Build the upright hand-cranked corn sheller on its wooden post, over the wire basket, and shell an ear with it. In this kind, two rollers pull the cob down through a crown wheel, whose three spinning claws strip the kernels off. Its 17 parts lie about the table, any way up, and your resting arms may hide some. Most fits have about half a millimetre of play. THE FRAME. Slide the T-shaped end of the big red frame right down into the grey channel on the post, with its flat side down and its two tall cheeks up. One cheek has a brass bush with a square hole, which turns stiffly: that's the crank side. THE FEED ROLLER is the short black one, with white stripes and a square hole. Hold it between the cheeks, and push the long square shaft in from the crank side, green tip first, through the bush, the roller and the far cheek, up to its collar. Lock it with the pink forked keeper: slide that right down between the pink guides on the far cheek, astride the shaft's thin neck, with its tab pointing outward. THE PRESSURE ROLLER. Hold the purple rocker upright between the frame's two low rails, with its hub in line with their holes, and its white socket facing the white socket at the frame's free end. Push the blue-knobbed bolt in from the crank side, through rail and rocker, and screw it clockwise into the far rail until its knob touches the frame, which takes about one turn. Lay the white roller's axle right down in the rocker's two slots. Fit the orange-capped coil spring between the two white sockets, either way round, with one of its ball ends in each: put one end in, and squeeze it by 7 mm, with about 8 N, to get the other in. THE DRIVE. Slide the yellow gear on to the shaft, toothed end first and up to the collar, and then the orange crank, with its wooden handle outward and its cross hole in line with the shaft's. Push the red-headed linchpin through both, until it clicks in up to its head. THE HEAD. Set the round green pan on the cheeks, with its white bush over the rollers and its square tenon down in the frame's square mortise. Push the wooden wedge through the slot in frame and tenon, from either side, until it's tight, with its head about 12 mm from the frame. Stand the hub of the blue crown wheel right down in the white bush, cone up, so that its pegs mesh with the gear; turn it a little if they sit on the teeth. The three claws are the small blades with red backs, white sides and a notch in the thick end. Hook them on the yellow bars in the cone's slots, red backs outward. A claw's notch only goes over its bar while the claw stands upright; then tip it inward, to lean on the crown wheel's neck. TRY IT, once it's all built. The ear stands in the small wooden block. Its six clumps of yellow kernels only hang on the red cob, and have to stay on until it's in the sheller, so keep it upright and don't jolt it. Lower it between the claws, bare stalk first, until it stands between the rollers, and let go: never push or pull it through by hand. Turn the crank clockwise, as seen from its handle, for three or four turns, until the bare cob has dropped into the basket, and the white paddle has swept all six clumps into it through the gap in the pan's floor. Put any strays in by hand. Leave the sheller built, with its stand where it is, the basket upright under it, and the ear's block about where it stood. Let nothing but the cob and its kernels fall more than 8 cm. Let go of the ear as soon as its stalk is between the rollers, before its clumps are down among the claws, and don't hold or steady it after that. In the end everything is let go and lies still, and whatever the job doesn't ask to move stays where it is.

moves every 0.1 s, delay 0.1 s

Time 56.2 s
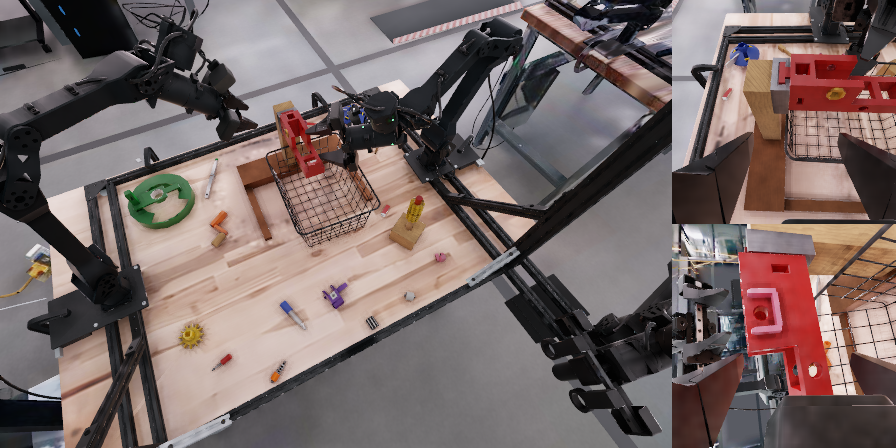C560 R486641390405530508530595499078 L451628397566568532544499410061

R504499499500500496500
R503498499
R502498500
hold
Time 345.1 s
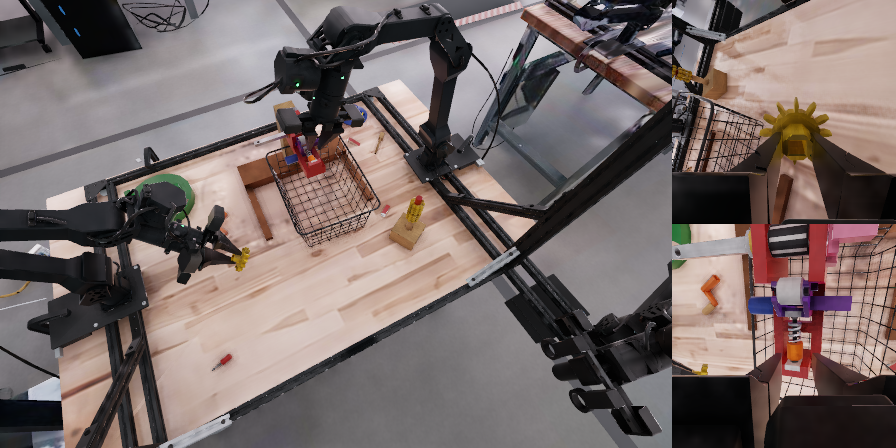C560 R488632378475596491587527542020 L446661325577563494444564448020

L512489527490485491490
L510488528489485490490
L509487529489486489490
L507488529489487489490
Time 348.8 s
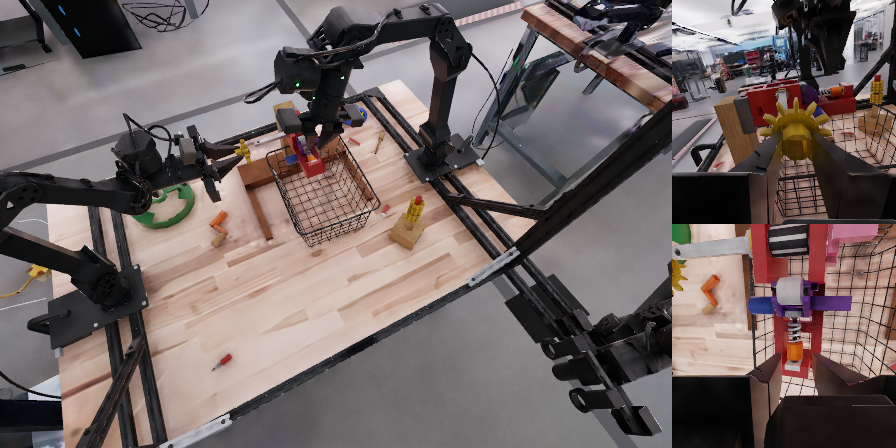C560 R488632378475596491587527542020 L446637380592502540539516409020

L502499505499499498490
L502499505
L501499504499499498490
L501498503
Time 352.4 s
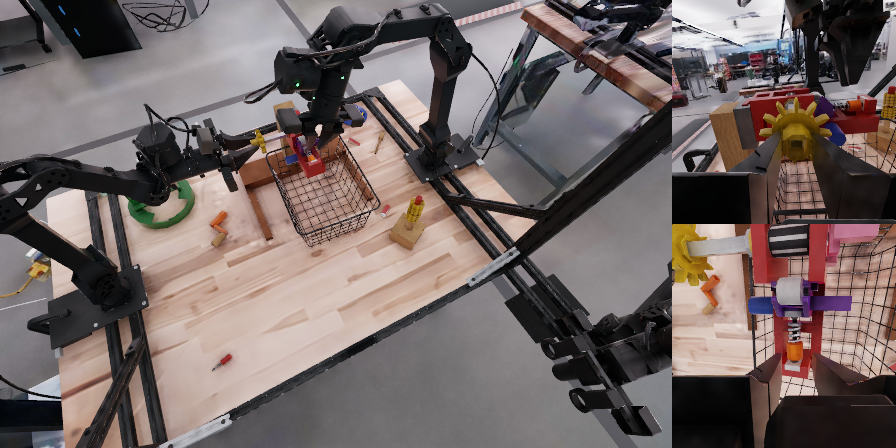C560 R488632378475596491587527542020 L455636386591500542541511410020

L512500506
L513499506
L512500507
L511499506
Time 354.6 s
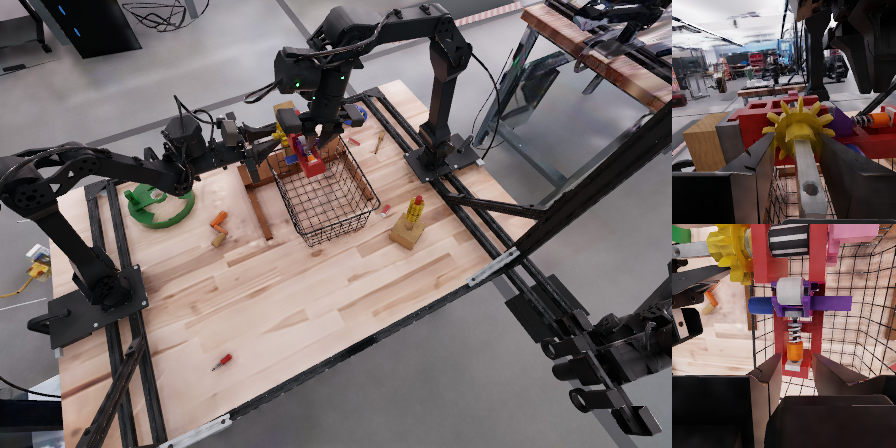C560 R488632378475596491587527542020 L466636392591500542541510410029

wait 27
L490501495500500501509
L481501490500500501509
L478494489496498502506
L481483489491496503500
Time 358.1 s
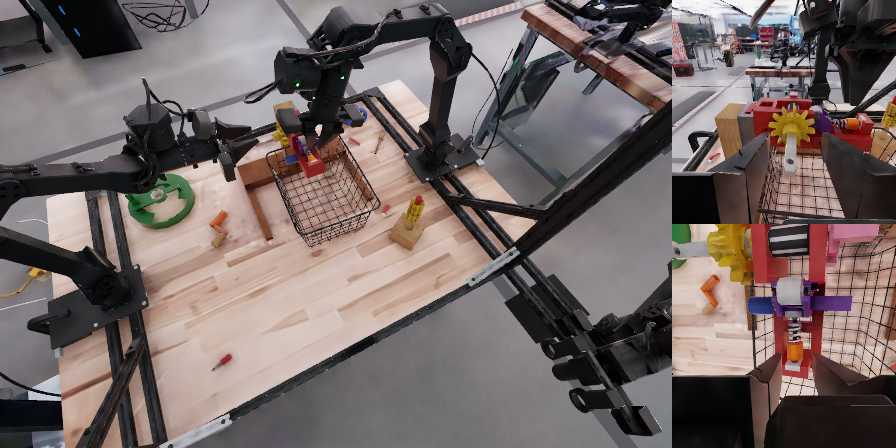C560 R488632378475596491587527542020 L453627383586515549549499413037

L476487480491494505500
L475489480492494505500
L473491478492494505500
L472493477492494505500
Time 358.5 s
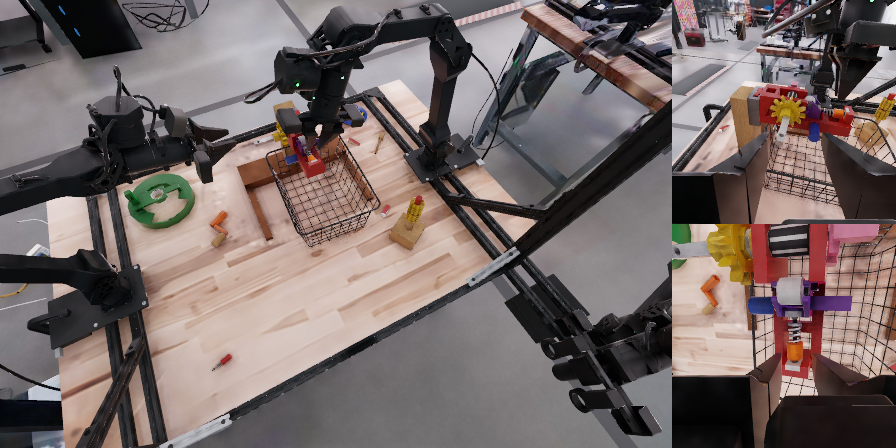C560 R488632378475596491587527542020 L443622375580528553557493418037

L473505480492493506500
L475518484492492507500
L481521488492493506500
L489526495494494506500
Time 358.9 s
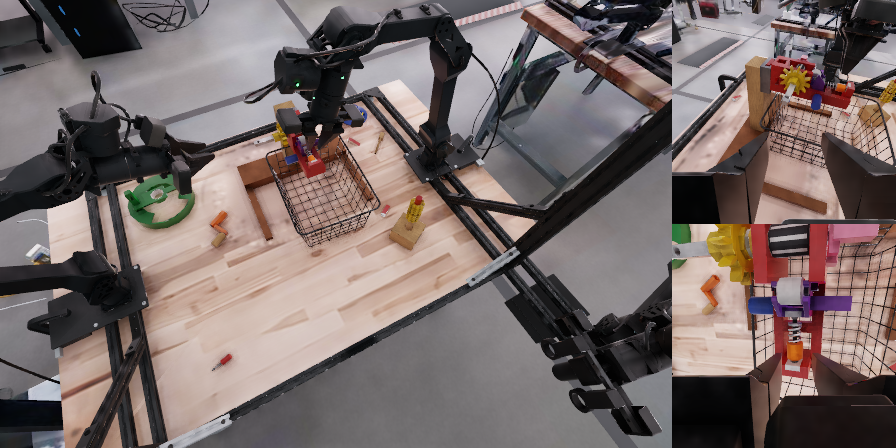C560 R488632378475596491587527542020 L434624368573539556564490424037

L495533501495495506500
L496539503495495506500
L496537503495494505500
L497538502496495505500
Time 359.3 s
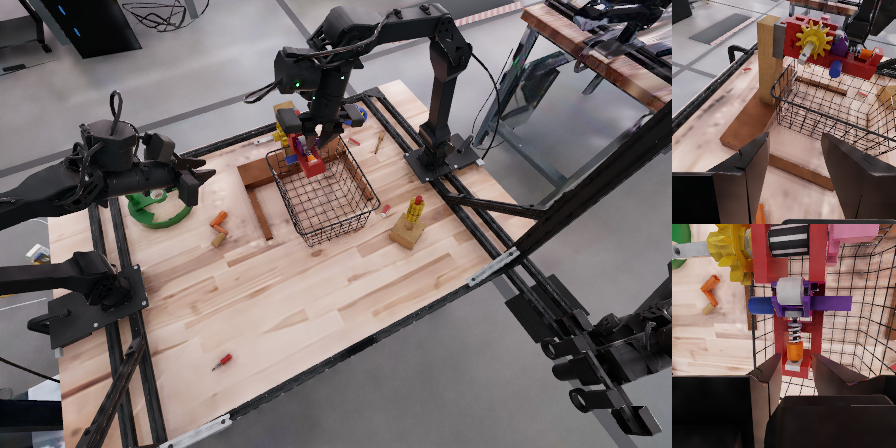C560 R488632378475596491587527542020 L430637367564550558571489431037

L497537502496495505500
L495538501496495506500
L493538500497495506500
L493538499497495506500
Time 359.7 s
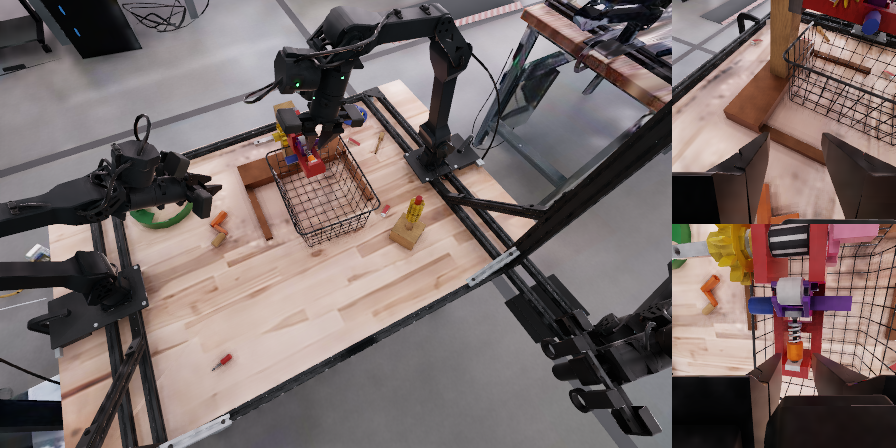C560 R488632378475596491587527542020 L429652367556557560577491436037

L491536497497495505500
L489536495497495506500
L488536495497495506500
L487533495497495506500
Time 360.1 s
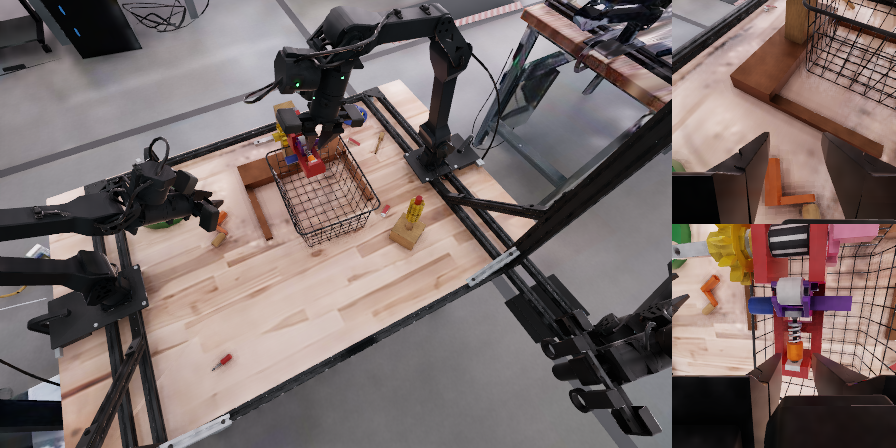C560 R488632378475596491587527542020 L425667366547564561581496442037

L487527495498496505500
L488523495499497504500
L491518495499498503500
L493514496499498503500
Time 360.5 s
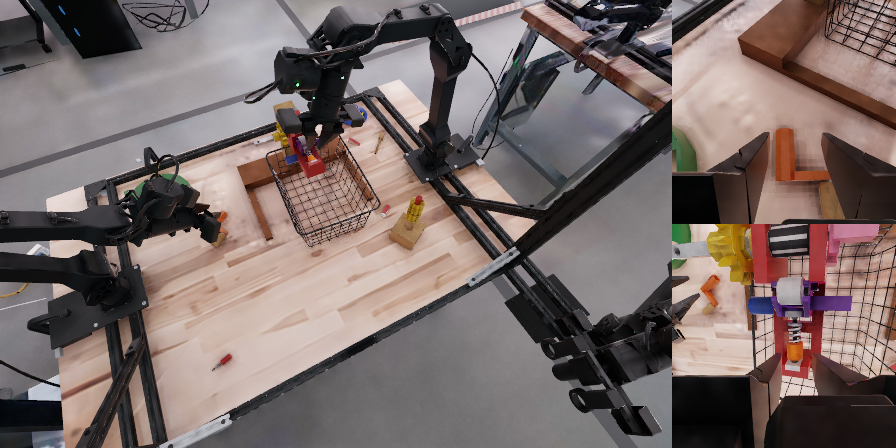C560 R488632378475596491587527542020 L420677363540568562584500446037

L496508498
L498507501
L499508502
L499508502500499501500
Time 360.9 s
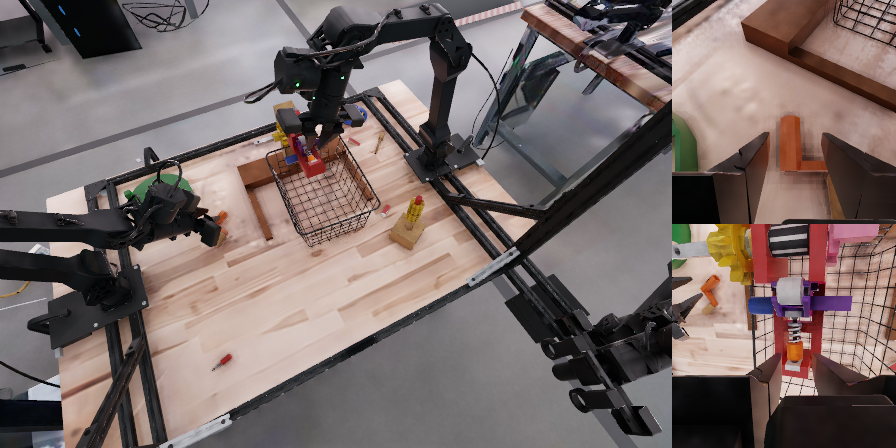C560 R488632378475596491587527542020 L419680363538569562585501447037

L499507501
L498506501
L498505501499499501500
L499505501
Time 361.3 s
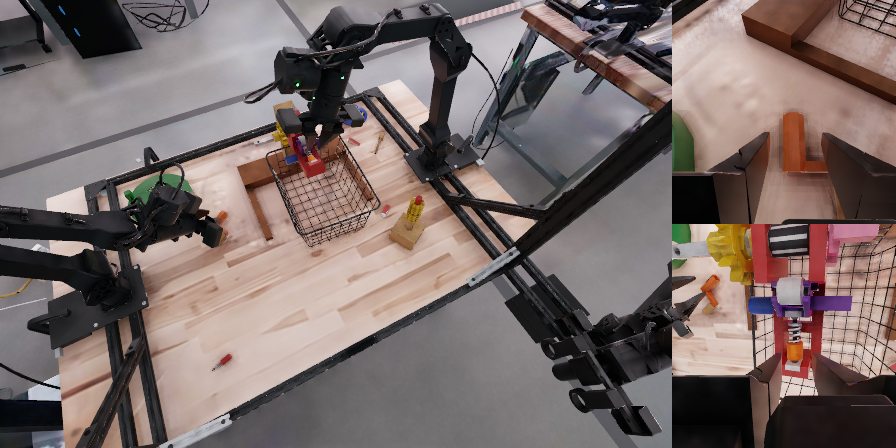C560 R488632378475596491587527542020 L418683364537569562585501448037

L499505501
L499504500
L500502500
hold
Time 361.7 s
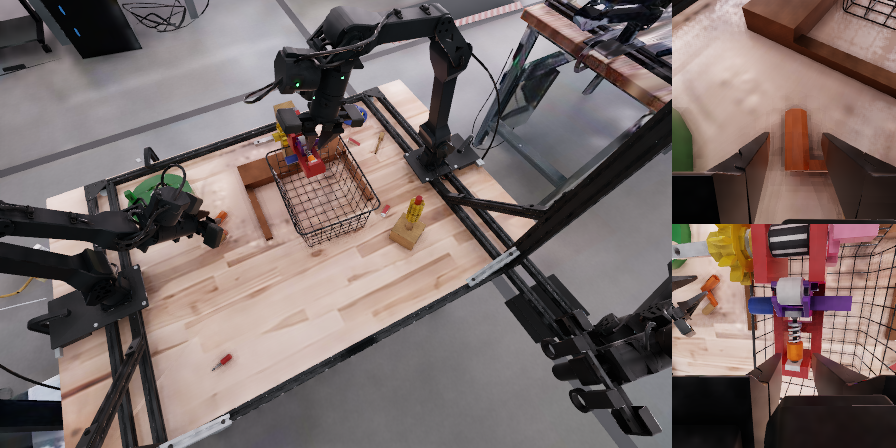C560 R488632378475596491587527542020 L418684364536570562586502448037

hold
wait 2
L502503503
L506510510
L509516516
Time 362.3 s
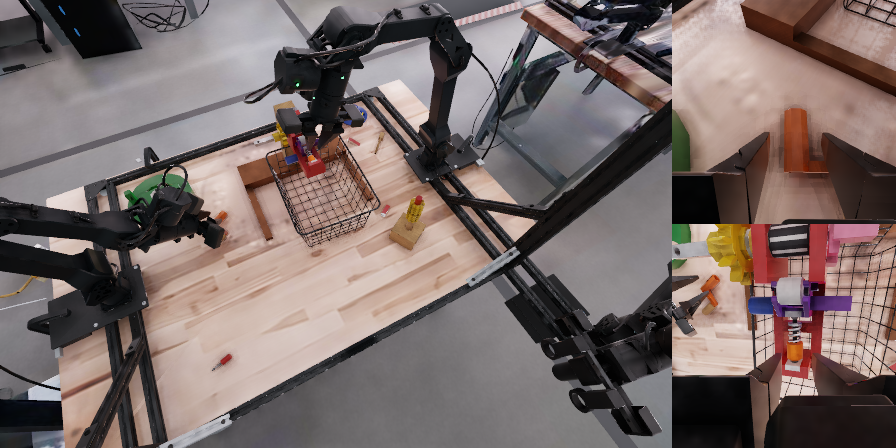C560 R488632378475596491587527542020 L418686364535570562586502449037

L508515514
L504507507
L501502501
hold
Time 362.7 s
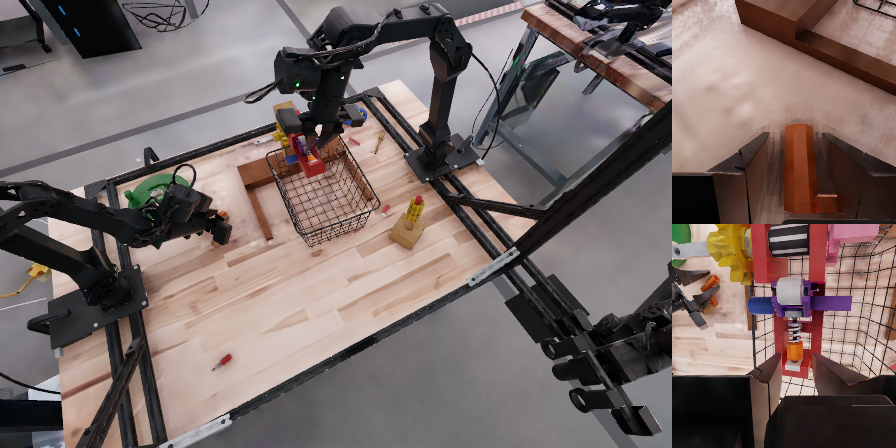C560 R488632378475596491587527542020 L421690369536570562586501449037

hold
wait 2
L500500500500500501463
L500500500500500501463
L500500500500500500475
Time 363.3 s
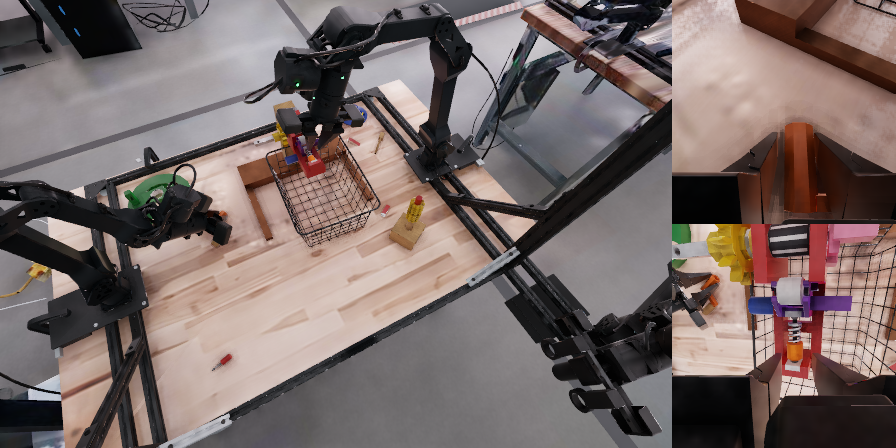C560 R488632378475596491587527542020 L421690369535570562586502449023

L500500500500500500481
L500500500500500500481
L500500500500500500481
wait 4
R497497500504495503500
R494494501509490507500
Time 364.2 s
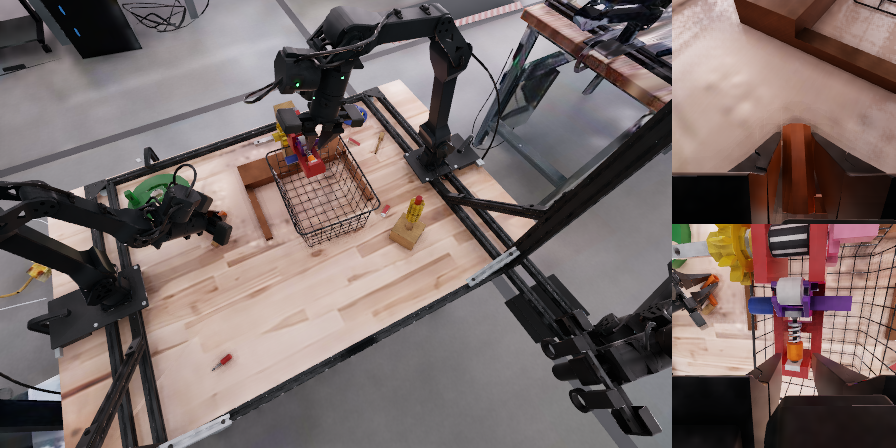C560 R488632378474596491586527543020 L421690369536570562586502448020

R494491501511487508500
R493491502512488508500
R493489501512488508500
R493490500512488508500
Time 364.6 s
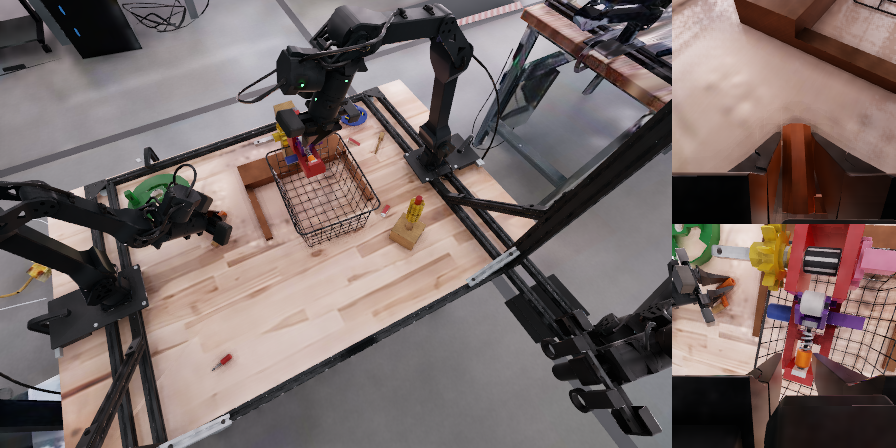C560 R486630379466594499576528558020 L421690369536570562586502448020

R493491500512488508500
R493492500513488508500
R494494500513488508500
R495495500513489508500
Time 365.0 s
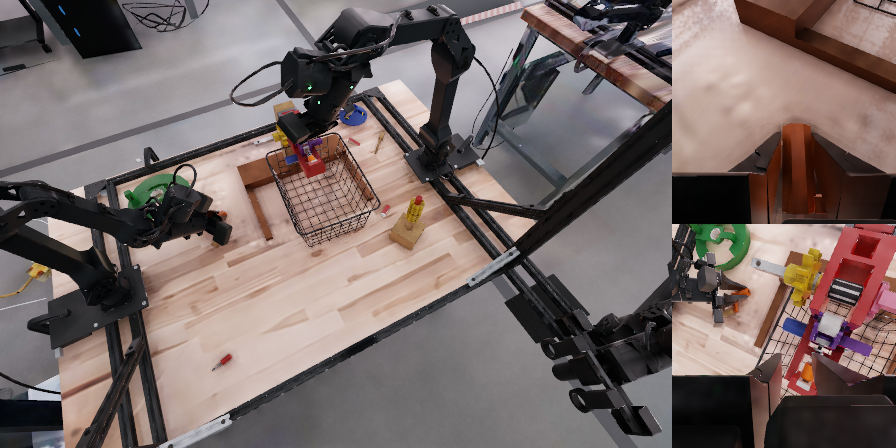C560 R483626379454589508559523577020 L421690369536570562586502448020

R494497500513489507500
R495499499514489506500
R497499499509493504500
R498500500509494504500
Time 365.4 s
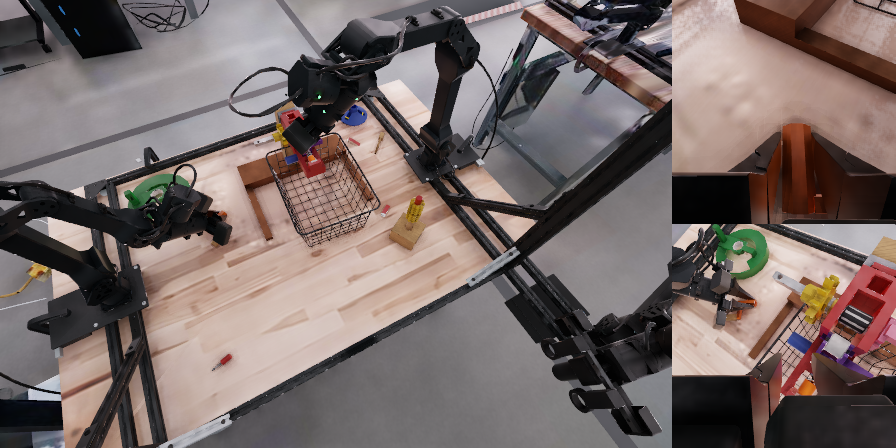C560 R481625378445583514546515588020 L421690369536570562586502448020

R497500500512492506500
R497501499515491507500
R497500499515491507500
R498500499509495504500
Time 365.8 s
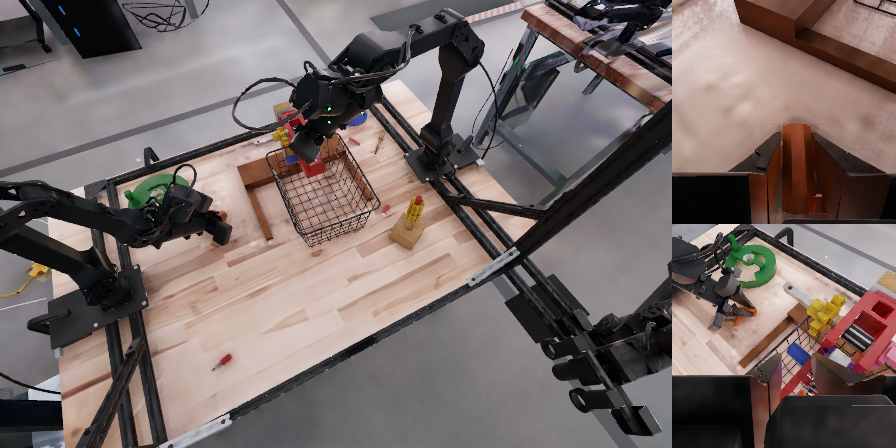C560 R479625378437575520534503594020 L421690369536570562586502448020

R500500500503498501500
hold
hold
hold
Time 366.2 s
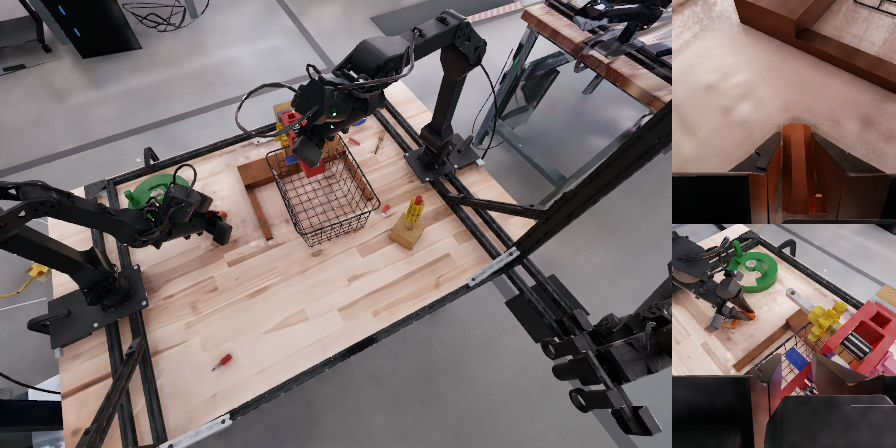C560 R479625378434571523530497595020 L421690369536570562586502448020

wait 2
L501484501501501501490
L502469502503502501490
L508467507509506504490
L512474511514510506490
